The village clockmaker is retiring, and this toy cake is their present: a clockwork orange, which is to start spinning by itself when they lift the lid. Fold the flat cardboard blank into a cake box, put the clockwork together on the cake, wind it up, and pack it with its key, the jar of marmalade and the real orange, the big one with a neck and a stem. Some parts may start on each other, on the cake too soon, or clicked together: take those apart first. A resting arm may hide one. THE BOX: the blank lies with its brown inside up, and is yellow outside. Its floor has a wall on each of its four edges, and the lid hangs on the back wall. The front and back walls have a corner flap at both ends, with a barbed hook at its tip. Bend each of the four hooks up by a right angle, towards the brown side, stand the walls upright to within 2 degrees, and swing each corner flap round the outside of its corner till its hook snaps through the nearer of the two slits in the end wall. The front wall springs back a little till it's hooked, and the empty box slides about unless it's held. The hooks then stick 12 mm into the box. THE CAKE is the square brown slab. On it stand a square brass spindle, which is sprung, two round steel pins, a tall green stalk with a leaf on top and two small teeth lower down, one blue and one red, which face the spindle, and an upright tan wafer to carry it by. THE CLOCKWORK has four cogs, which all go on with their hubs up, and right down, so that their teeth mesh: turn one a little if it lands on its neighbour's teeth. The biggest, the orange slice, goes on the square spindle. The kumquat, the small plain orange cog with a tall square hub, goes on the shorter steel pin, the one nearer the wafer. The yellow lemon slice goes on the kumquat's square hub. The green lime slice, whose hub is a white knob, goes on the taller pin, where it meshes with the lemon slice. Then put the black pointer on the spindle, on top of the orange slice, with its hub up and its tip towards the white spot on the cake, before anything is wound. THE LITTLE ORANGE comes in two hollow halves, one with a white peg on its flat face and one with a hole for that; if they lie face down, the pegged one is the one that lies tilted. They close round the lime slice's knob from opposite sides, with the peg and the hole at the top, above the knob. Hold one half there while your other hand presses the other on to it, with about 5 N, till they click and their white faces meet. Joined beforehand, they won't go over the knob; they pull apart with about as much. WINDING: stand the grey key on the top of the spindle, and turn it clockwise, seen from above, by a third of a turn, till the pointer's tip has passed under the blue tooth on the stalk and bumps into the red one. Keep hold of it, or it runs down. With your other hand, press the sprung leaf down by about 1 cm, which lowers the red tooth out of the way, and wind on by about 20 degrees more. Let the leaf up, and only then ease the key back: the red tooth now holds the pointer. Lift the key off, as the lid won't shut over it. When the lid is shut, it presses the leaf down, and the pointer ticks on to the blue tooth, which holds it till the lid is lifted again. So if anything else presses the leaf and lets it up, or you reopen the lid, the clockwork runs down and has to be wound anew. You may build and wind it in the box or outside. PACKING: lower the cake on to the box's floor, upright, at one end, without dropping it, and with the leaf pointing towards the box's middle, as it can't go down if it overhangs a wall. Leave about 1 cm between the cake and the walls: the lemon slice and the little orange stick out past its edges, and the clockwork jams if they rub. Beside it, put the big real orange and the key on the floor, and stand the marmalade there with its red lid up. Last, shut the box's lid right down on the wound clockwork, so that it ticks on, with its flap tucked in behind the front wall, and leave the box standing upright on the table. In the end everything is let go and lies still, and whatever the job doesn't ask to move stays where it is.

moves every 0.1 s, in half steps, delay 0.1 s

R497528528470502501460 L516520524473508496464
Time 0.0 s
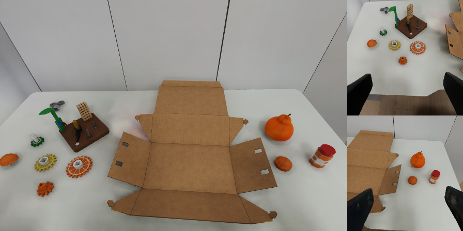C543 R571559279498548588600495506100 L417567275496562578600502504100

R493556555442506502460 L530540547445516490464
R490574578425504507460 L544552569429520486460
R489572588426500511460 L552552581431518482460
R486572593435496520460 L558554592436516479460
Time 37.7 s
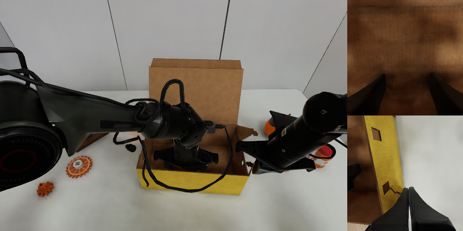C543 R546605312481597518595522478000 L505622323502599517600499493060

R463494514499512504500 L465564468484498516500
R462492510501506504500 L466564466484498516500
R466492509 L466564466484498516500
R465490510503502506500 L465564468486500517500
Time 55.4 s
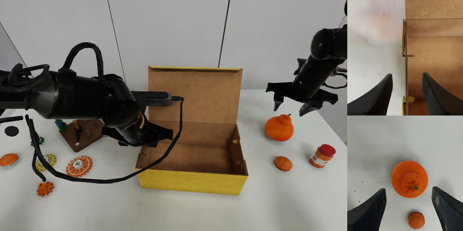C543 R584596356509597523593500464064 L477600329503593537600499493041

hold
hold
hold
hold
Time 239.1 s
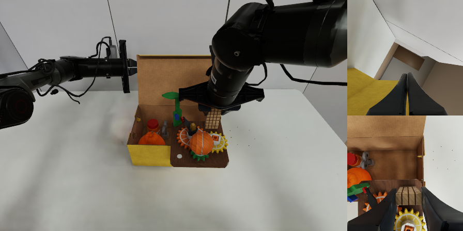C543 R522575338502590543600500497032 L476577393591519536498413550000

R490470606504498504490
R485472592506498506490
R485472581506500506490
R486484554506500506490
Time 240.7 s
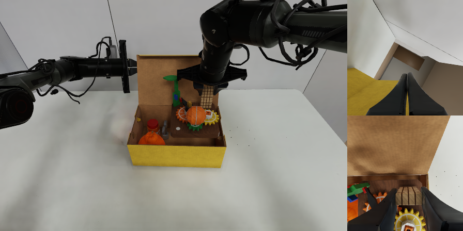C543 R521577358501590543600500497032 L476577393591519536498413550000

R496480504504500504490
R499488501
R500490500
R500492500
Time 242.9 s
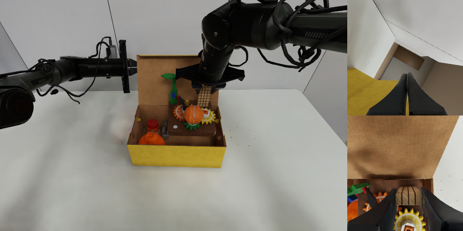C543 R519581359498589545600503499032 L476577393591519536498413550000

R501574501
R503572503
R501570504
R503568503
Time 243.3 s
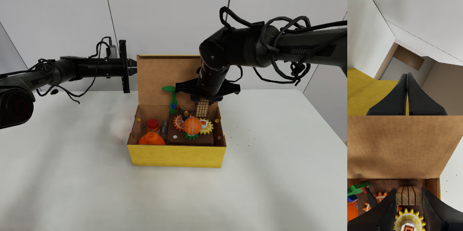C543 R519590359498589545600503498032 L476577393591519536498413550000

R501566501
R503558500
R503550500
R503540500
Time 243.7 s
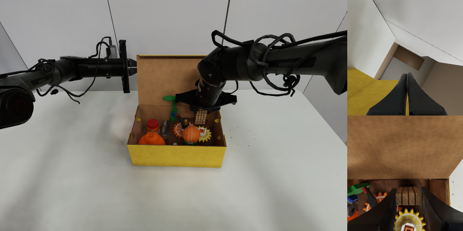C543 R519599359498589545600503498032 L476577393591519536498413550000

R503534500
R507532496497502497490
R508532491494502497490
R510532490493502496490
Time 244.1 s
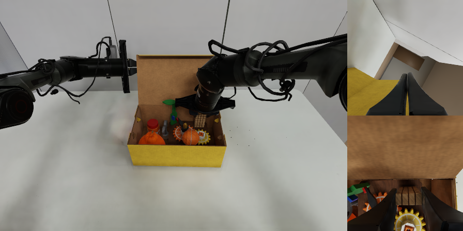C543 R519603359498589545600503498032 L476577393591519536498413550000

R511532489493502496490
R508526489493500496490
R508522491496500496490
R507516493496500496514
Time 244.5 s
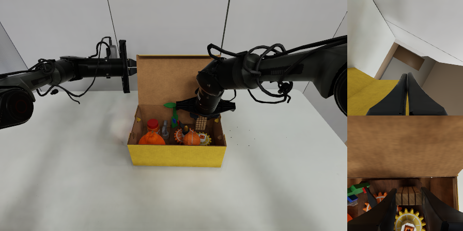C543 R519604359499590543600502498032 L476577393591519536498413550000

R507516493497502497509
R507516493497500497507
R507516493
R508518491496500496500
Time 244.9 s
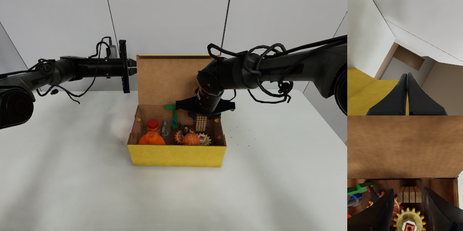C543 R519604359498590544600503498041 L476577393591519536498413550000

R510520490494500494500
R511522489494502494500
R511520489494502494500
R511522489494502494500
R511522489494500494500
R511520489494500494500
R510522487494500494500
R510522487494500494500
R511522489494502494500
R511522489494500494500
R511522489494500494500
R511522489494500494500
R510522487494500494500
R508522489494500494500
R510522487493500496500
R511522489494502494500
R510522487494500494500
R508522489493500496500
R511522489494500494500
R510522487494502494500
R508522489493502496500
R511522489494500494500
R511522489494500494500
R510522487493500496500
R510522487493500496500
R510522487494500494500
R508522489494500494500
R508522489494502494500
R511522489494502494500
R511522489494500494500
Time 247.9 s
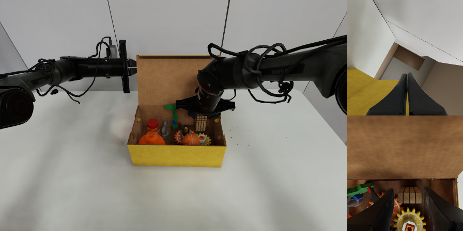C543 R519604359498590545600503497041 L476577393591519536498413550000

R511522489494500494500
R511522489494500494500
R510522487493500496500
R510522487493500496500
R510522487494500494500
R510522487494500494500
R510522487493500496500
R510522487494500494500
R508522489494500494500
R508522489493500496500
R510522487493500496500
R510522487494500494500
R508522489494500494500
R508522489494500494500
R511522489494500494500
R511522489494502494500
R511522489494502494500
R510522487494500494500
R511522489494500494500
R511522489494500494500
R511522489493500496500
R510522487493500496500
R508522489494500494500
R508522489494500494500
R510522487493500496500
R510522487494500494500
R508522489494500494500
R508522489494500494500
R511522489494502494500
R511522489494502494500
R511522489494500494500
R511522489494500494500
R510522487494500494500
R510522487493500496500
R510522487493500496500
R510522487494500494500
R508532486490500490500
R510542484487500487500
R513542484487500487500
R513542482487500487500
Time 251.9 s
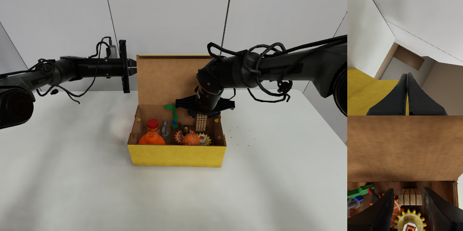C543 R519604360499590544600502497041 L476577393591519536498413550000

R514538480489500489460
R511534480490500490460
R510534482490500490468
R510534482490500490468
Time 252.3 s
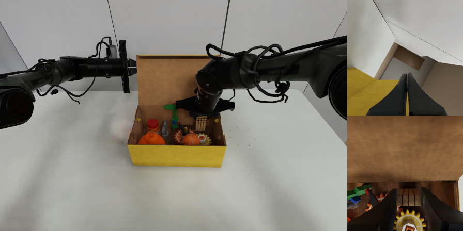C543 R519604360500590544600502497032 L476577393591519536498413550000

R510534482490498490468
R510528484491498492490
R508524486493498493490
R507520490493498493490
R506516492496498493490
R506516489496498493490
R507516487496498493490
R507516484496498493490
R508514483496498493490
R508516483494498494490
R508516483494498494490
R510522482493498493490
R511526477493498493490
R513532476491498492490
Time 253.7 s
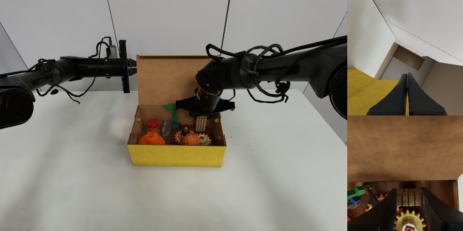C543 R519604360500590544600502497032 L476577393591519536498413550000

R514536475490500490490
R513536476490500490490
R513534476490498490490
R513534476490498490514
R513536476490498490509
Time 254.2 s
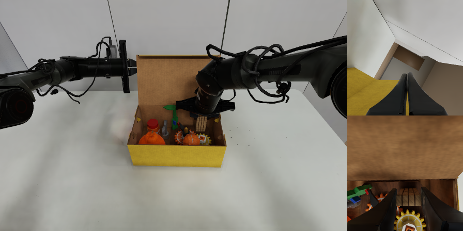C543 R519605359500590544600502497033 L476577393591519536498413550000

R513534476489500492508
R511534477489500492500
R511532477490500490500
R511532477490500490500
R511532477489500492500
R511532477489500492500
R511532477489500492500
R513532479489500492500
R513532479489500492500
R511532477489500492500
R513532479489500492500
R513532479489500492500
R513532479489500492500
R513532479490500493500
R513532479490500493500
R511530480491500492500
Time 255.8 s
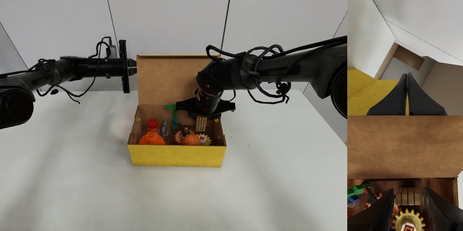C543 R520605359500590543600501497041 L476577393591519536498413550000

R510528482491500492500
R510528482490500493500
R510528482493500493500
R508528483493500493500
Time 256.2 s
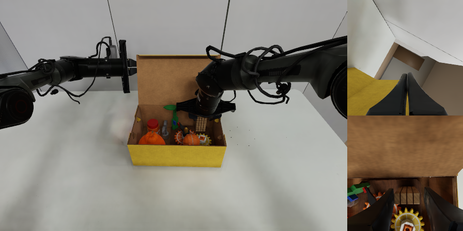C543 R520605359501590543600501497041 L476577393591519536498413550000

R508528483492500494500
R508526483493500493500
R507526484493500493500
R507526484492500494500
R508526483492500494500
R508526483493500493500
R508526483493500493500
R507526484492500494500
R507526484492500494500
R508494483493500493500
R510460482493500493500
R499438467497492506489
R486426455501486518489
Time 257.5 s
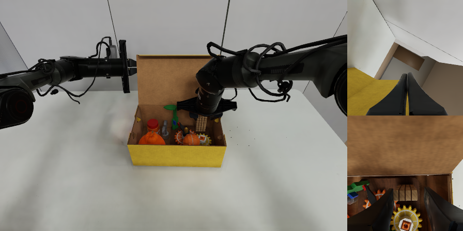C543 R521600357501591542600500498037 L476577393591519536498413550000

R467440428513478541472
R456458411521472555477
R447472400533474558480
R445474400541478555491
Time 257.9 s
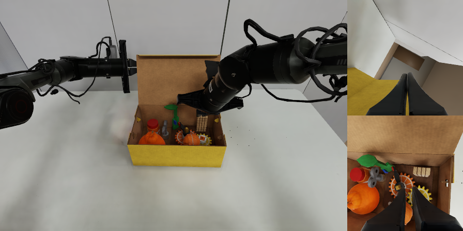C543 R514589344471582549596526512000 L476577393591519536498413550000

R445478400548482542500
R442482397552484532500
R446506401552488513500
R453530408552492496500
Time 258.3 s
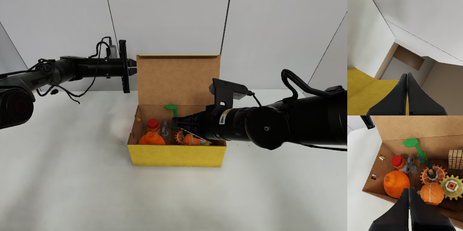C543 R503585327449557564586541532000 L476577393591519536498413550000

R473562442551500472500
R487588470548508455500
R503592494537510452500
R511584503528510458500
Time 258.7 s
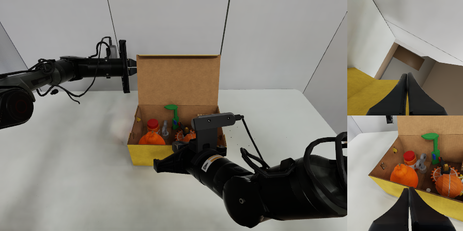C543 R498595320458546578591516539000 L476577393591519536498413550000

R511572508514502469500
R506564511506496477500
R503546506501496484500
R503528503501496490500
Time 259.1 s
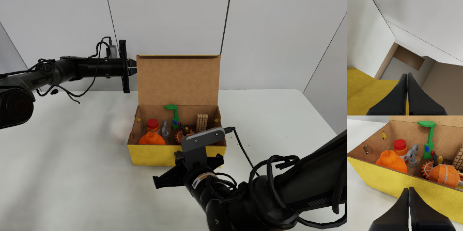C543 R499604322465547581592502539000 L476577393591519536498413550000

R503516500500498494500
R503512500
R504514499
R504514499
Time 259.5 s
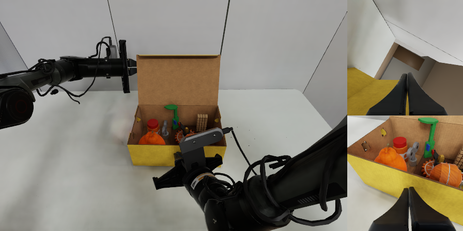C543 R499604322465547581592501539000 L476577393591519536498413550000

R506514497
R504514496
R504514496
R504514496
R506516497
R506516497
R504514496
R504512499
R504512499
R506512497
R504512496
R503512497
R504512499
R506512497
R506510497
R503510497
R503510497
R504510496
R506510497
R506514500 L506498497
R504514504 L510496493497498500500
R506516506 L514494491
R504516507 L516490490
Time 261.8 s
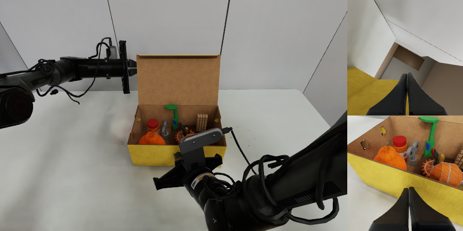C543 R499605323465547581592500540000 L476577392591520536498414551000

R501514504 L518480484501500499500
R501512501 L520472477503502497500
R503510500 L515464467524510516500
R503510500 L511456458544516532500
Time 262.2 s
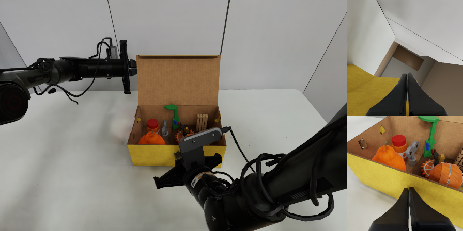C543 R499606324465547581592500540000 L477575390591519536499413549000

R503510500 L508452443558524547500
R503510500 L510448428562532554500
R504510499 L513452414561536555500
R504510499 L515460402557538554500
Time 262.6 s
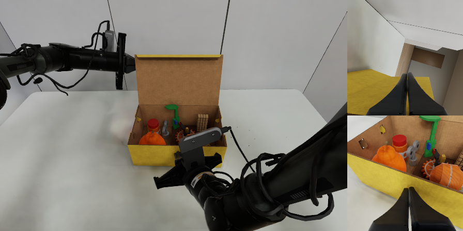C543 R499606323465547581592500540000 L475569382588534533528406519000

R504508499 L521476397551540551500
R504508499 L525488395547542549500
R503508500 L527502394541542547500
R503506500 L527512394537542545500
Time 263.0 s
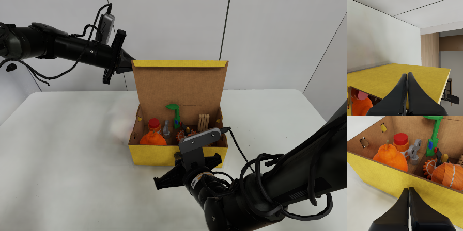C543 R499607323465547581591499540000 L474566369582549529554417488000

R503504500 L527524394533538544500
R503504500 L528530395530536541500
R503504500 L530542400528532540500
R503504500 L530552402526530537500
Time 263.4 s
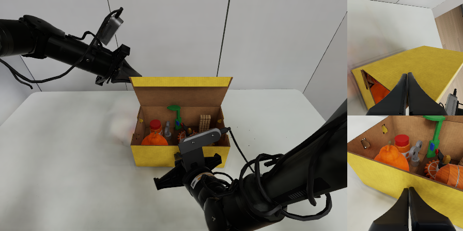C543 R499607323465547581591499540000 L475569355574562526567435464000

R503504500 L525558415524528535500
R503504500 L518562428524526535500
R503504497 L514564438524522532500
R504504493 L513570442523518528500
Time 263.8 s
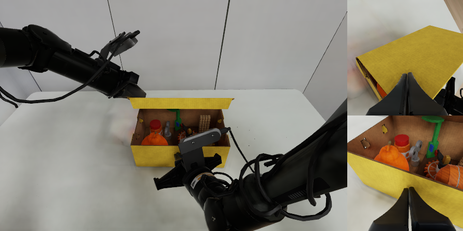C543 R499607323465548581592500540000 L478575345565570529572455447000

R503502489 L511576446514508523500
R504502487 L510580450506498517500
R504504487 L508572460500492511500
R506506489 L508566466497492508500
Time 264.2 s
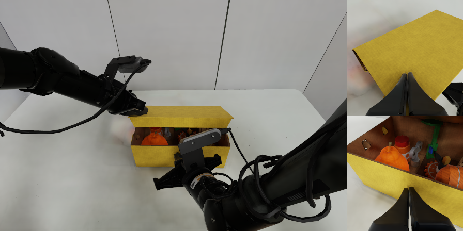C543 R499606323465547581592500540000 L479583340559572536576467443000

R507506490 L507564467494496508500
R506506492 L504564467493498507500
R506506492 L503568466490502507500
R506506492 L501572465487504507500
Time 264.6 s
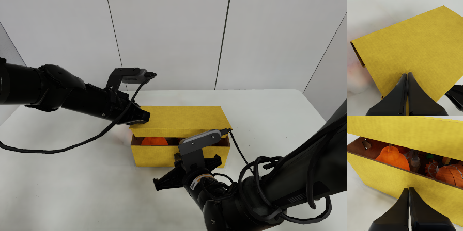C543 R499606323465547581592500540000 L479587339556572540578469446000

R506506492 L500580463486504509500
R506506492 L497586463484504510500
R504506493 L494592458480506511500
R504504496 L491596452479506513500
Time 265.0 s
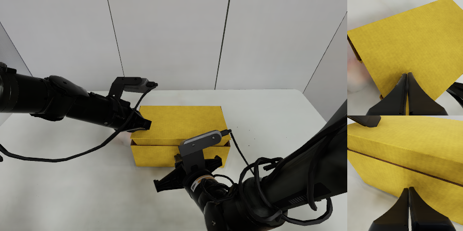C543 R499607322465547581592499540000 L479593337555574539579469446000

L491582455480506511500
L493564459484506510500
L493560462484504510500
L493560462484504510500
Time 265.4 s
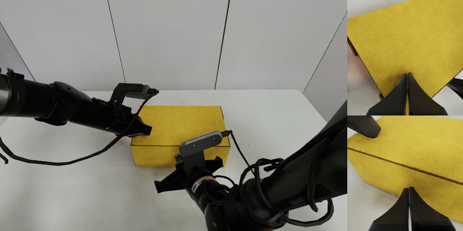C543 R500607322465547581592499540000 L479596336555575537579469446000

L493560462483504509500
L493560462484504510500
L493560462484504510500
L493560462484504510500
L493560462484504510500
L493560462484504510500
R508498491500500500514 L510524473493502504500
R518496484500500500510 L525488486504500499500
R527492479500500500517 L523472483
R527486479501500501509 L514456486
R527484479503500503516 L473456487500498500514
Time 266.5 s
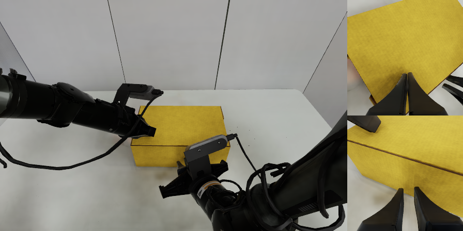C543 R504608318466549580592498540019 L482593335555574538578469446000

R527484479503500503511 L443462486500500500513
R527484479501500504516 L424470480500502500523
R527484479501500504511 L414480479500502503515
R518486487500502503506 L412482475499502504521
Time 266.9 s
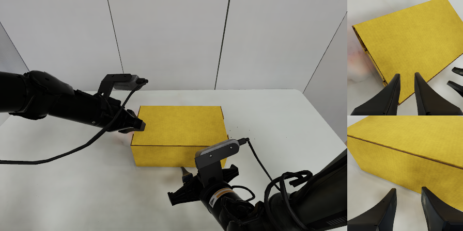C543 R508606314465548581591498540039 L472587333556574538578468447026

R507488496 L414482473499504504514
R500490500 L442490479500504503507
R500492500 L473498484
R497494500 L494504489
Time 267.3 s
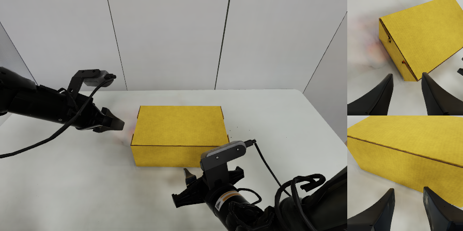C543 R509606314466548581592499540039 L461584331555574539579469446039

R499494501 L499504490
R499494501 L500502492
R499494501 L500502492
R499494501 L500502492
R499496501 L500504492
R499496501 L500504492
L499504493
L499502493
L499502493
L501502493
L501502493
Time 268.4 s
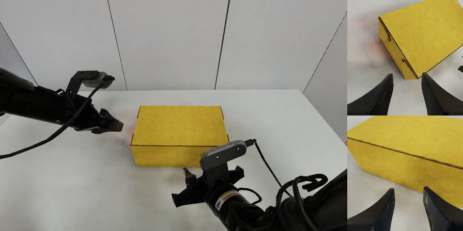C543 R509605314465547581592499540039 L461584331555574538578470446039

L500502494
L499502493
L499502493
L500502494
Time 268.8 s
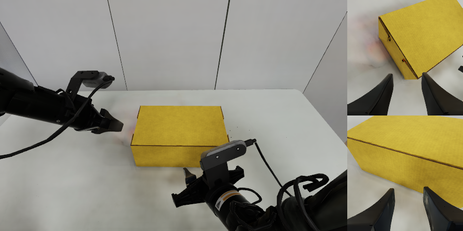C543 R509605314465548581592499540039 L461584331555574538578470446039

L500502494
L499502493
L499502493
L501502493
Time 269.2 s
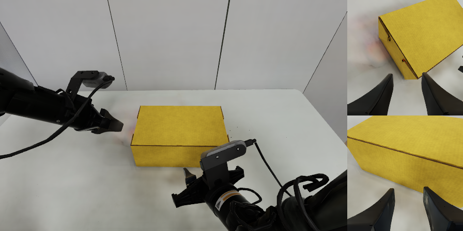C543 R509605314465548581592499540039 L461584331555574538578469446039

L501502493
L500502494
L499502493
L499502493
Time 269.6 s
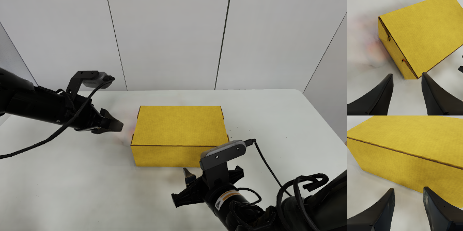C543 R509605314465548581592499540039 L461584331555574538578469446039

L500502494
L500502494
L499502493
L499502493
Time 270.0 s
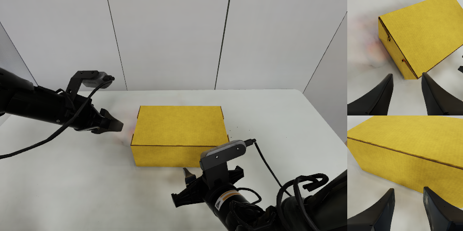C543 R509605314465548581592499540039 L461584331555574538578470446039

L500502494
L500504494
L500504494
L499504493
L499504493
done
